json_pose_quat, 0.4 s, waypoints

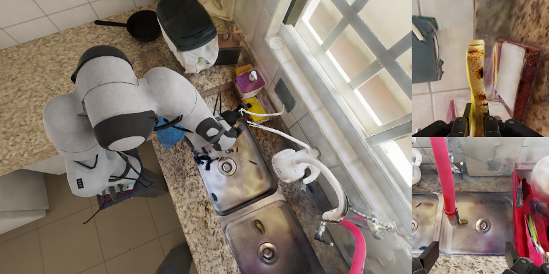R 355 -330 394, 49 2 -87, 1 -100 -2, 88. L 638 319 103, 92 25 -31, -30 -8 -95, 17. Camera 296 9 978, 11 27 -95, 92 -39 0
{"right": {"position": [0.355, -0.330, 0.394], "rotation": [0.011, -0.967, -0.001, -0.255], "gripper": 0.088}, "left": {"position": [0.638, 0.319, 0.103], "rotation": [0.464, -0.644, 0.493, -0.357], "gripper": 0.017}}

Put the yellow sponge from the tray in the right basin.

{"left": {"position": [0.532, 0.207, 0.105], "rotation": [0.421, -0.634, 0.543, -0.355], "gripper": 0.000}}
